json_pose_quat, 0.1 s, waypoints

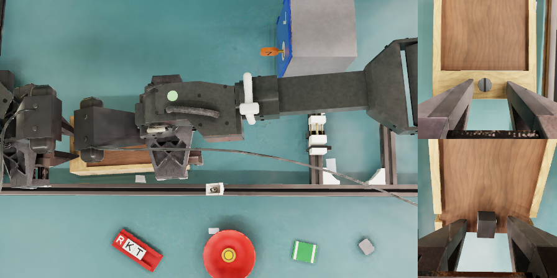R -28 80 76, 1 1 -100, 100 7 1, 35. L -43 245 80, 3 -54 -84, -100 -6 0, 29. Camera -162 14 804, 18 1 -98, 1 -100 -1
{"right": {"position": [-0.028, 0.080, 0.076], "rotation": [0.000, -0.682, -0.732, -0.005], "gripper": 0.035}, "left": {"position": [-0.043, 0.245, 0.080], "rotation": [0.194, 0.697, -0.659, 0.205], "gripper": 0.029}}

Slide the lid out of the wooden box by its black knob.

{"right": {"position": [-0.028, 0.080, 0.072], "rotation": [-0.004, -0.682, -0.731, -0.002], "gripper": 0.034}, "left": {"position": [-0.041, 0.250, 0.076], "rotation": [0.182, 0.700, -0.660, 0.203], "gripper": 0.028}}
